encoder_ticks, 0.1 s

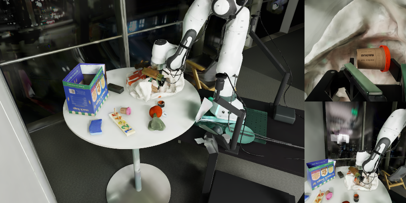R joints -3 0 9 -153 -24 161 119, 455 46 52, 18 -10 -98, 98 -2 19, 63. Camera -122 1255 873, 36 -73 -58, -90 -44 -1
2009,2053,2150,312,1778,3882,3403,63

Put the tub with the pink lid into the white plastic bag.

2016,2016,2154,304,1817,3855,3374,63
